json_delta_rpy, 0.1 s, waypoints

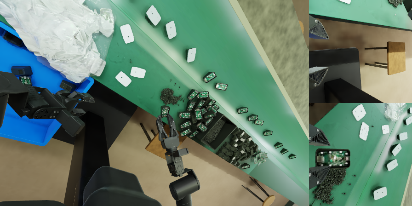R 257 -139 94, 59 49 -65, 64 -77 0, 41. L 113 196 74, -4 -64 -76, -100 6 0, 56. Camera 350 312 714, -9 -50 -86, 60 -72 35

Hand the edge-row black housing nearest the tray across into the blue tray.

{"right": {"position": {"x": 7.0, "y": 38.4, "z": 0.0}, "rotation": {"roll": -0.2, "pitch": -0.1, "yaw": 5.6}, "grip": 0.00}, "left": {"position": {"x": 39.7, "y": -32.0, "z": 10.0}, "rotation": {"roll": -0.3, "pitch": -0.4, "yaw": -0.3}, "grip": 0.53}}
